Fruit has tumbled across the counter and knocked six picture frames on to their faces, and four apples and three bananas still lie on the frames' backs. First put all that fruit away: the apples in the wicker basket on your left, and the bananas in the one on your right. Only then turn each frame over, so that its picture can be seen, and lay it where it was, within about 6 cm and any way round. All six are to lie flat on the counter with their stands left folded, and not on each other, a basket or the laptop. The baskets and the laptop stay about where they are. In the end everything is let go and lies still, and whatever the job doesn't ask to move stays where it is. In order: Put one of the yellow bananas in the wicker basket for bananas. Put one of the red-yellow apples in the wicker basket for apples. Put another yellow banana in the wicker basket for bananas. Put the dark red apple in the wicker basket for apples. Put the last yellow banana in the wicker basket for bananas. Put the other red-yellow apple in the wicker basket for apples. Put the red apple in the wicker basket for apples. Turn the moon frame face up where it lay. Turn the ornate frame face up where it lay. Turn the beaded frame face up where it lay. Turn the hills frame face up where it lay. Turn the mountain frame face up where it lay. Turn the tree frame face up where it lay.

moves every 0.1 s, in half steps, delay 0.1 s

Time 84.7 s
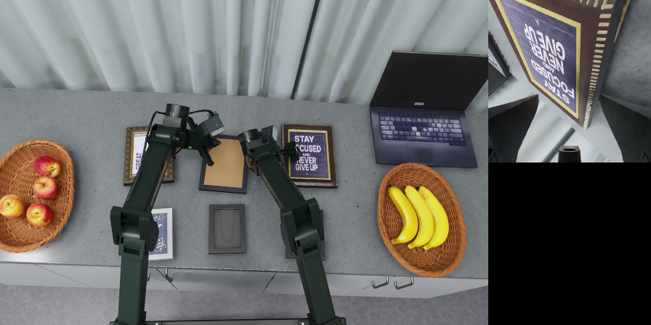C564 R547774388560564547425566506070 L493755386566569529458502591000

R507512488496504496500
R507512490
R507510490
R505510490
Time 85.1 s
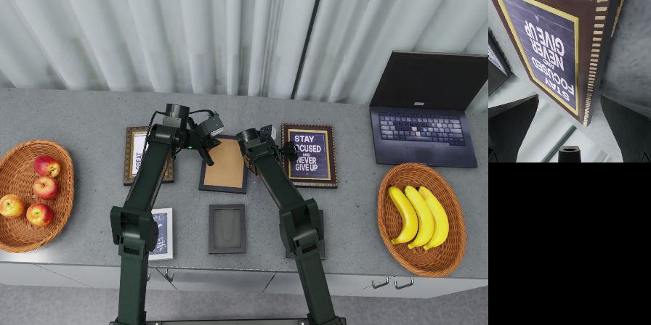C564 R548774388561564546425566506070 L493755386566569529458502591000

R505508492
R502506496
R500504498
hold
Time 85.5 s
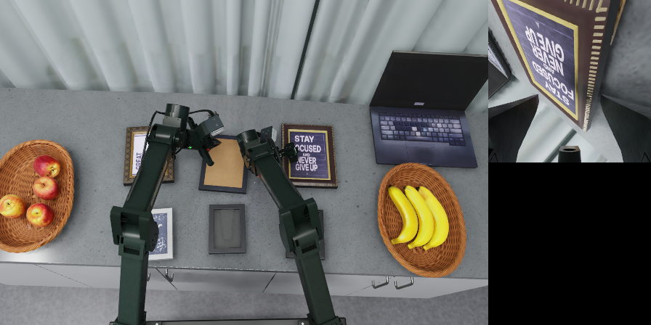C564 R549775387562564545426567506070 L493755386566569529458502591000

hold
hold
R488466497497500508494
R476434494495500516494
R506438446482498553471
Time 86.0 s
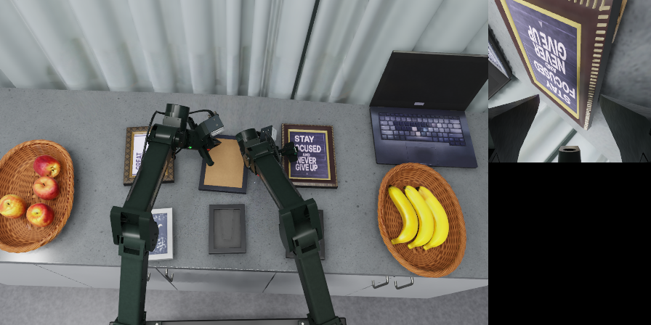C564 R547770387560566544424565506065 L493755386566569529458502591000

R543458395470498582474
R573478373470500594469 L526508472500508500500
R581490373472500588481 L550514443498518498500
R573506371474496586476 L584516412500530496500
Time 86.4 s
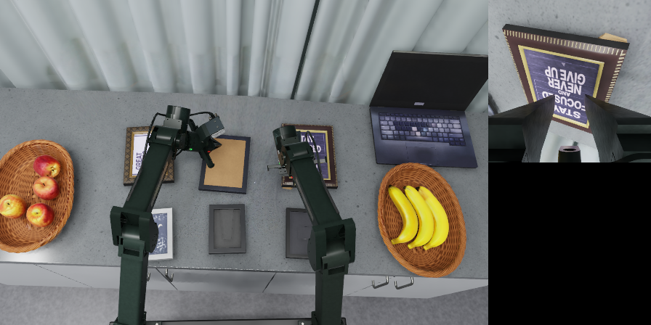C564 R561764364519594528402520502024 L496758381567570525461504592000

R565504372476492587484 L599510396505536492500
R567506372476492589484 L604510391505540490500
R567510370476492591492 L604510391505540490500
R543530399478490583500 L602516391505540490500
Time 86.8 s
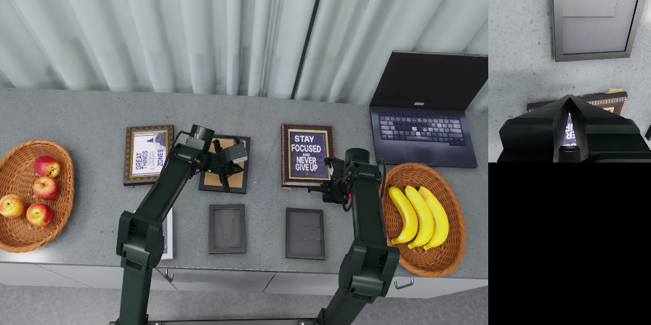C564 R577767340468594512406467505000 L515761360574567508485505599000

R519544429483490573500 L602516389505542490500
R494528468495490546500 L600522391503546490500
R491498489504494522500 L596526390503550488500
R488484505507496509500 L570546419501544490500
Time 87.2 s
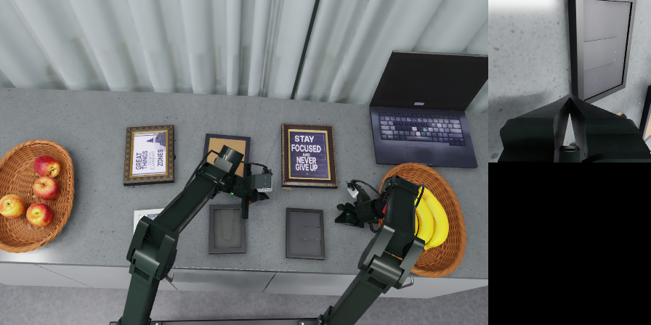C564 R581774331442581502419442507000 L534765340577562487514503599000

R490486503506498506500 L542566445500536494500
R492488503504500504500 L516546477500518496500
R492490501504500504500 L502514494500506498500
R494492502 L500496500
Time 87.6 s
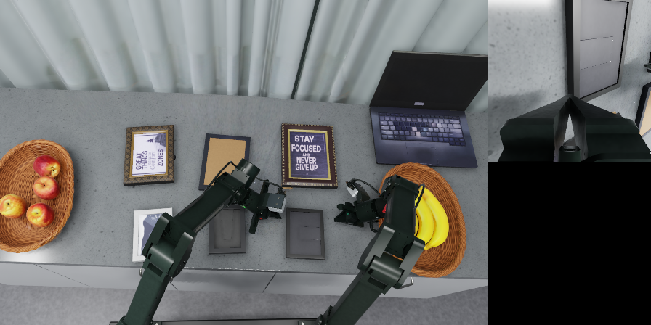C564 R580773331441581504419441506000 L539774332576560475529503596000

R496496500
hold
hold
hold
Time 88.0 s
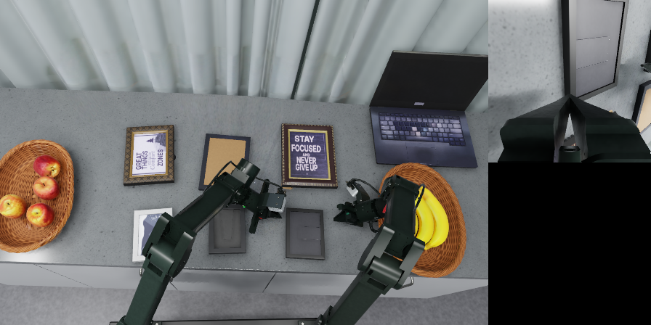C564 R580772331440580504420440505000 L539773333576560475529503596000

R496530502 L504528498500502498500
R492562501 L508558497500502496500
R492570503 L510570497
R494560506 L510562497
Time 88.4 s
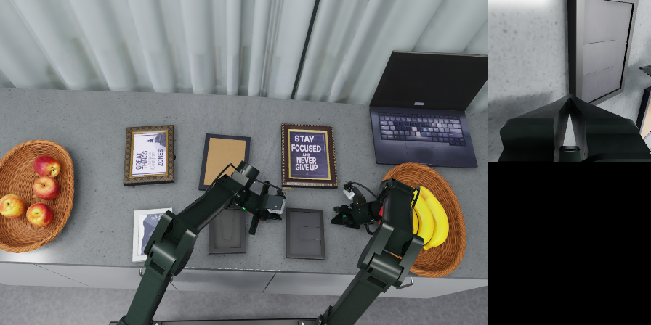C564 R578781330440580503420440505000 L540781332577559475529503596000

R491534507 L516530499
R487520507 L518514497
R470502506501502508500 L524510494502502500500
R454492503499502518500 L533508490504504498500
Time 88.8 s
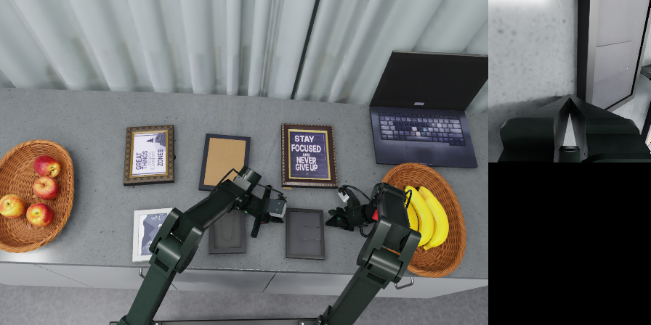C564 R575784331438578504422438505000 L543784332578557474531501595000

R454484503499504522500 L531498490504506494500
R450474505500506528500 L533490488505506488500
R451456507500506530500 L533490488505506488500
R451440507500506532500 L531490488505506488500
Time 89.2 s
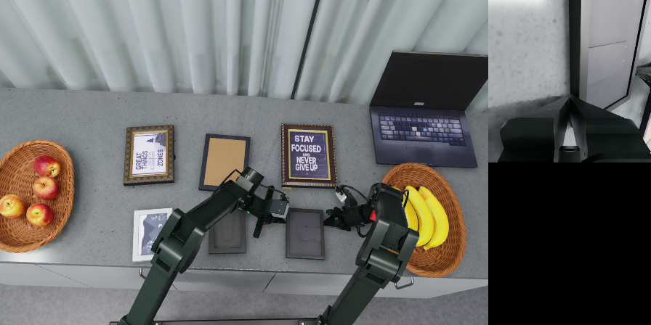C564 R574784331438578505422437505000 L544784332579556474531501595000

R458430503499504538514 L529490488505506492500
R464428502499504544509 L527490486505506492500
R468442498497502544517 L527492486504506494500
R470458494497498538511 L525492488502506494500
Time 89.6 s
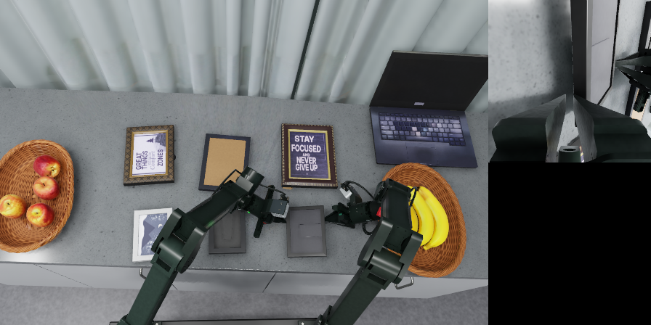C564 R572774332426567505433426506012 L545783332579556474532499595000

R484476493498496526517 L515498491500504498500
R494484496501494518511 L494506504498498504500
R484480497502496522513 L483502509498496504500
R476476496504496526508 L481496509496496502500
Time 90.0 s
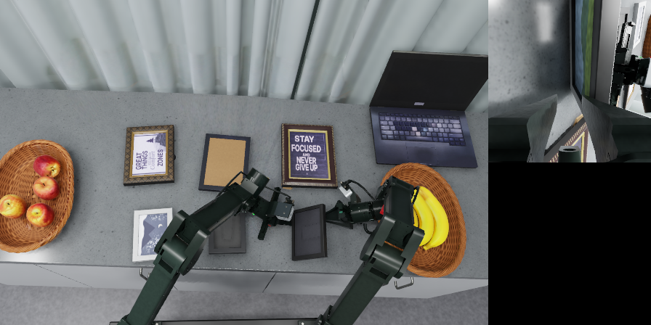C564 R569771331417556503444417503031 L548783330579555473534498594000

R466466500503500520510 L475502510496494506500
R462460503501502512506 L469508512497492512500
R455458507500504506507 L471512508497494512500
R455464507498506506500 L475512508499494510500
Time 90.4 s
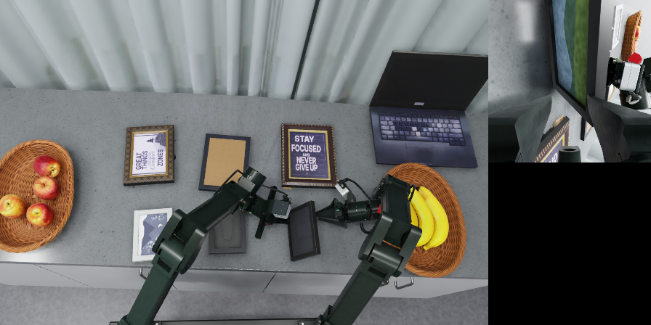C564 R563764332413549504451413501042 L545783331578556473532501595000

R474468504498506504500 L481510507499496508500
R496468504 L485508507502496506500
R492472501 L487504507502496506500
R478476501 L489502509502496504500
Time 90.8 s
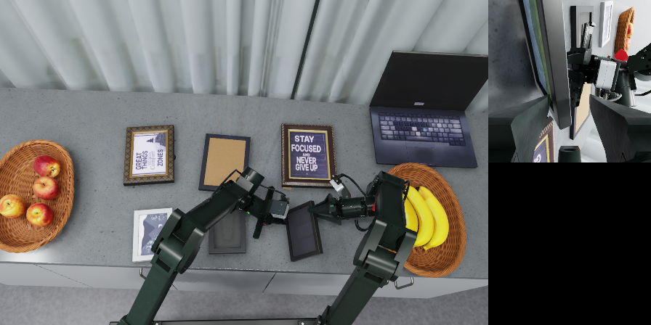C564 R559759332412548506452412502044 L543784331578557473531502595000

R462494501496502466500 L487502507502496504500
R456510503495502431500 L487500507
R467528508495502403488 L487498507
R485544509491508397488 L487496509
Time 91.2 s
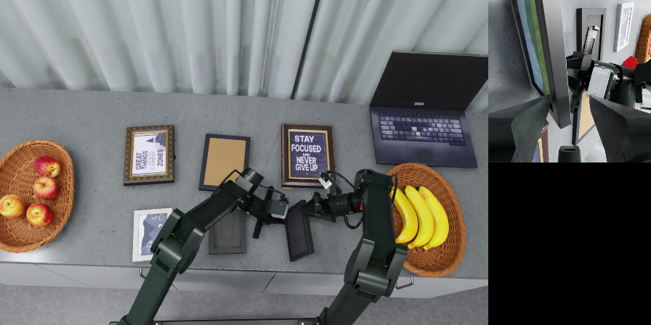C564 R550758332433574503426433500040 L543783331578557473531502595000

R507540509493510419479 L481478509
R522524507498510444485 L475460508
R524512508500508472481 L441430516
R516504507501506486487 L408414520
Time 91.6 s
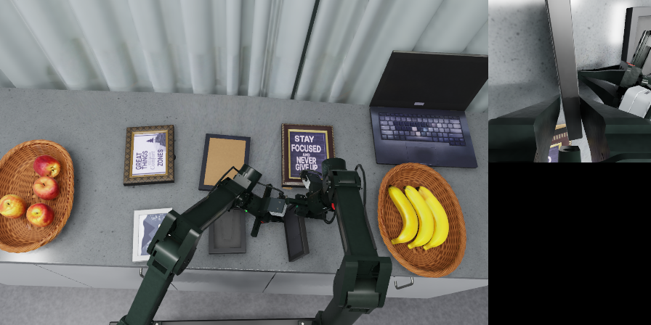C564 R552762331466594501406466504017 L540776332577558474531502595000

R506498506500504496492 L368430523
R506494506502502496492 L344454523
R505494508502502498492 L393484509
R504496506 L454496497
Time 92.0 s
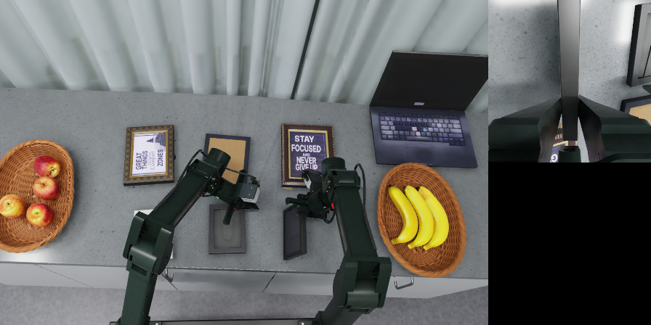C564 R552762332467594502406467505016 L516765338578558476528502596000

R504498506 L497498488
R504498504 L496498494
R504498504 L492500499
R504498506 L492500499
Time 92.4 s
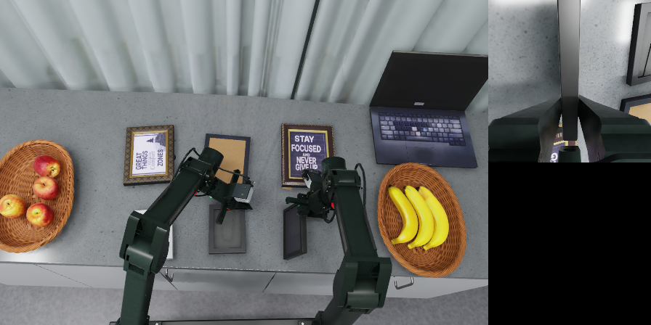C564 R552762332467594502406467505016 L516765336578558475530501595000

R502498504 L494500500
R502500502 L496500500
hold
hold
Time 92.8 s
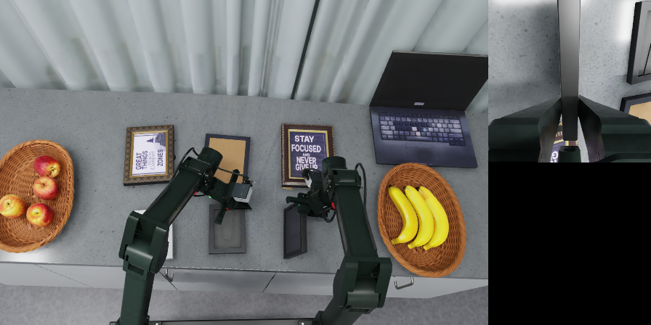C564 R552762332467594502406467505016 L516765336578558475530502595000

R506492500499500480485 L460478503
R512484499499500460490 L423454505
R518486497496502438490 L405444506
R524494494495504422490 L410452502
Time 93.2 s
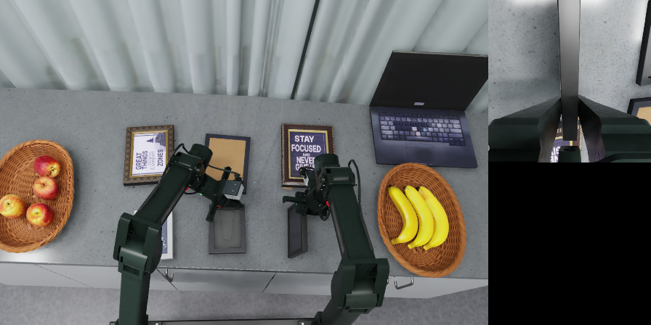C564 R553759333487599502401487504016 L505758338578558476528501596000

R530504494494504413490 L450476493
R536506494494504409490 L480492493
R540514497496504410490 L500500496
R540518495496504408490
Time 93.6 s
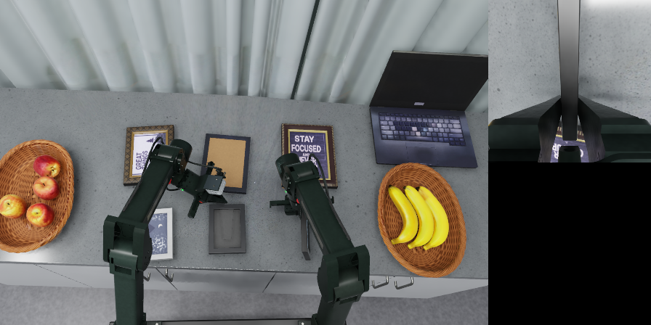C564 R556762332539592498408539504016 L498755338578558475529501596000

R536520496498504414490
R534516496499502422490
R526510500501500450490
R518504501502500476490
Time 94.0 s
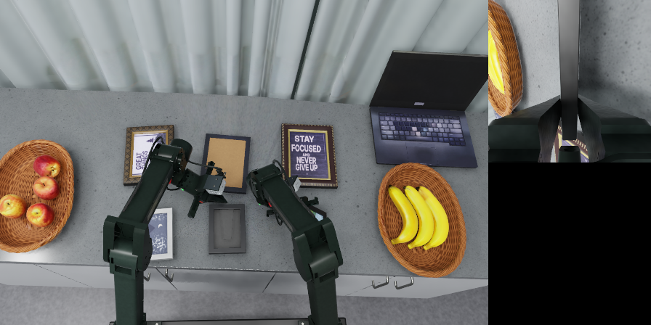C564 R560768332574567495433574503016 L498755338578558475530501595000

R508506501502498494519
R504512498500498500519
R496518500502498506533
R490518501501498510520
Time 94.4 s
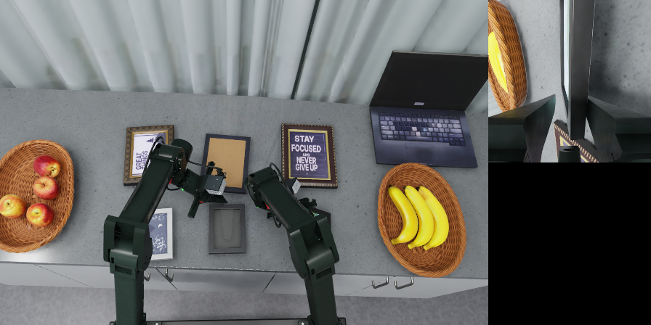C564 R560770331573568496432573505041 L498755338578558475530502595000

R488522501499498510525
R488524501499498510516
R486524499499498508513
R482522499498498504506
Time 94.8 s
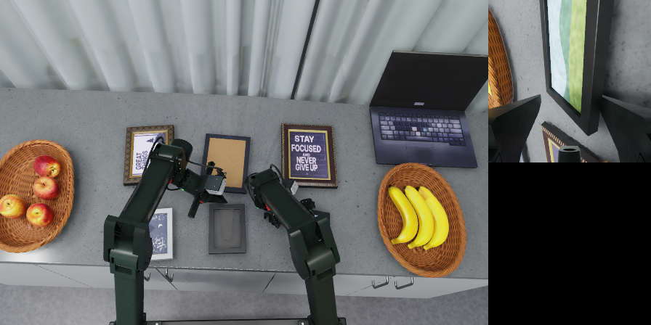C564 R557774332568574497427568506067 L498755338578558475530502595000

R474510500
R470502500
R482496497
R496498494
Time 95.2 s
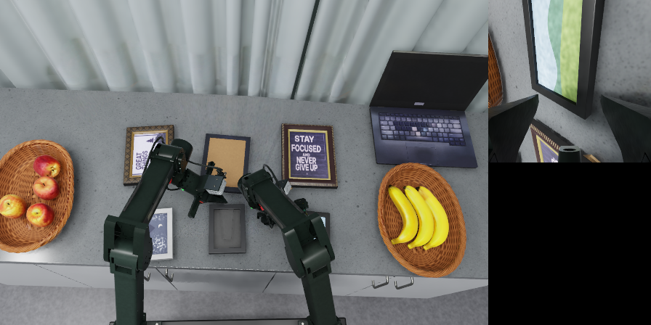C564 R552776333566575498425566505070 L498755338578558475530502595000

R506500494
R506500496
R506500496
R504500498
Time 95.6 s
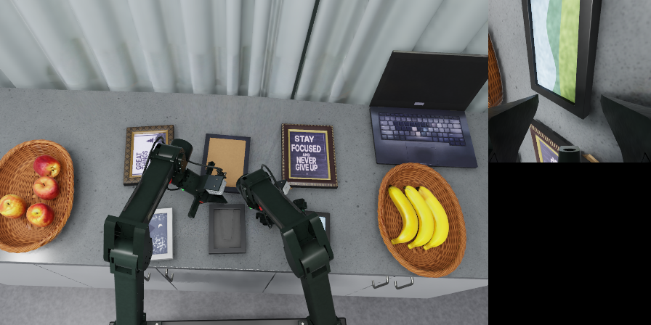C564 R552776332567574497426567505070 L498755338578558475530502595000

hold
hold
hold
hold
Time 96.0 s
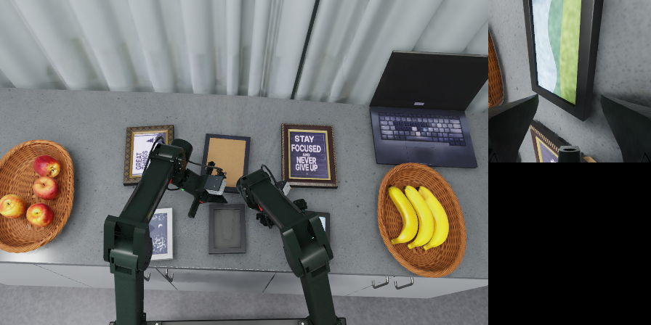C564 R552776332567574496426568504070 L498755338578558475530502595000

hold
hold
R484468501502500506495 L473514482489488507500
R470436500501500512495 L446530466477474514500
R438434494500496554468 L415548452462454523500
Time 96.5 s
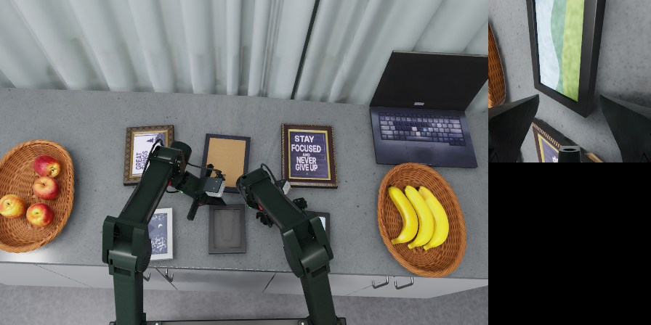C564 R550770333566575498425566505066 L494758333576559475525509596000

R417452484498494592471 L397556449454440529500
R395476483500490616460 L424568465460448525500
R387494486500488620474 L459574483473464518500
R383508488502488622472 L486548497487482509500
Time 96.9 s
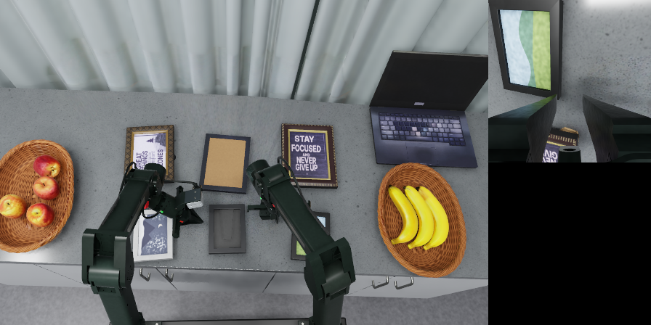C564 R536764329510599498401510504016 L480770325573566482492535593000

R382512492506486623484 L494518504496492504500
R410528500509488605500 L498500504
R435542510510490587500
R461524513511492551500
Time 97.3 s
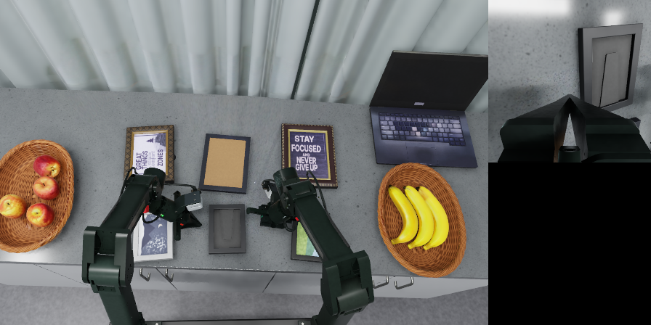C564 R522772325450586496413450503000 L480772326572567483488537592000

R477500514512494525500
R483486513511494511500
R488490505507494509500
R490492505506496506500
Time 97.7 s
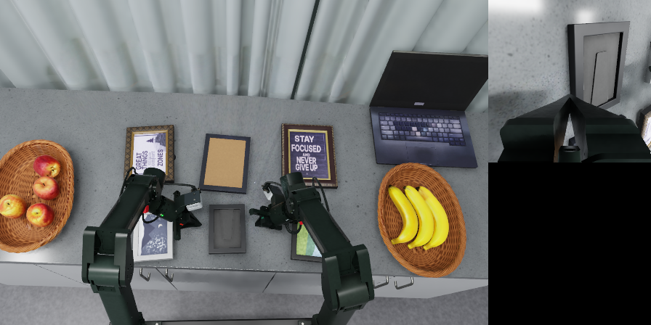C564 R520773327443582498418443501000 L479772326573567483488537592000

R490492505506496506500
R494494504504496504500
R496496502
R498496502
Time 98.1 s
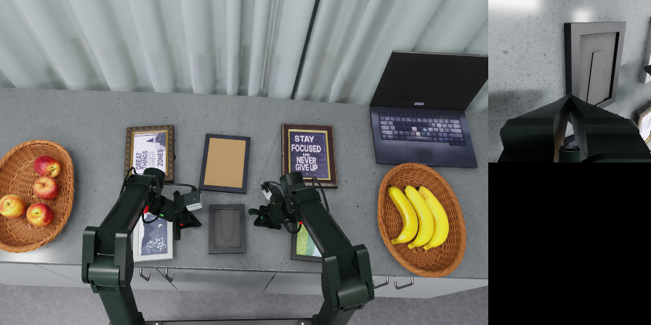C564 R519772327441581498419441498000 L479772326573567483488537592000

hold
hold
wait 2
R496534500 L506532502
R492566499498502502500 L512564503500498500500
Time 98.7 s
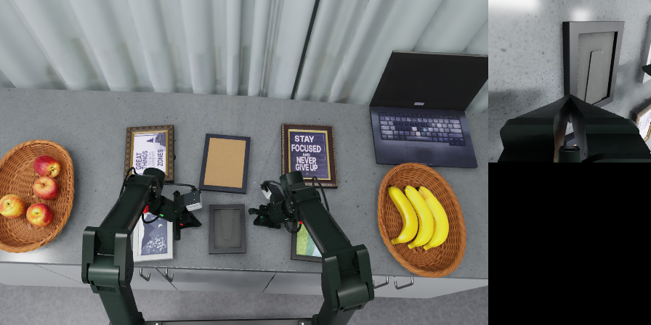C564 R519773327441580498420441498000 L479773326573567484488536592000

R490572499 L514572503
R490554505 L512558503
R485528507 L514532505
R482516503 L518516501
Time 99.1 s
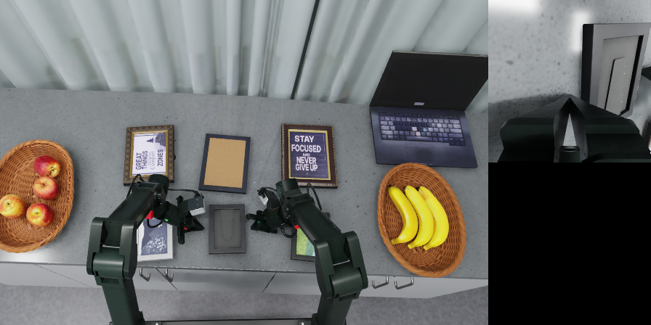C564 R517784327440580498420439498000 L481784326573566484487537592000

R468500496499498508500 L530504502502502494500
R456490493499496516500 L536498500501502490500
R457480491499494522500 L536488500501502484500
R451468491498492528500 L542478499501502478500
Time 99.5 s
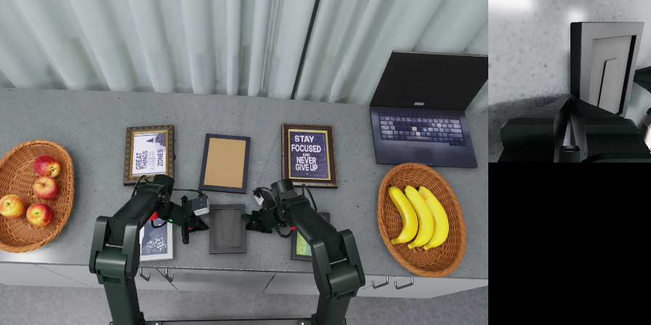C564 R514784327438578498422438498000 L484784326574565485487536592000

R451452491500490530500 L540478499501504478500
R453436489500490532500 L540478501501504478500
R461426487497492538514 L540478499501504478500
R467424488497494544509 L538480499501504480500
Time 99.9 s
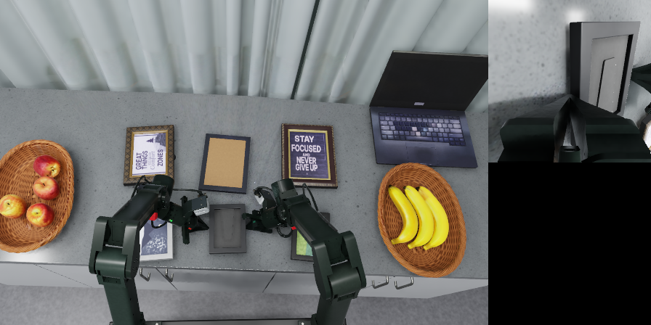C564 R514780327436577499423436499002 L485784327575565485486536592000

R469436488495494546517 L536480498501504480500
R471450488497494542511 L534482496501506482500
R471464488498494536518 L528484496501504486500
R468470492498496530512 L524488496501504490500
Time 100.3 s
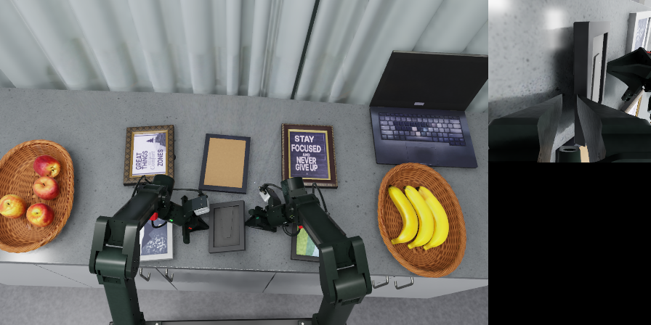C564 R514775327425567499433425501022 L485784327575565486487536592000

R458466495500496534514 L520488495499504490500
R448462496499498540509 L514486495499504492500
R436450494500496534511 L506492494498504496500
R435448490501494522507 L500498494500504500500
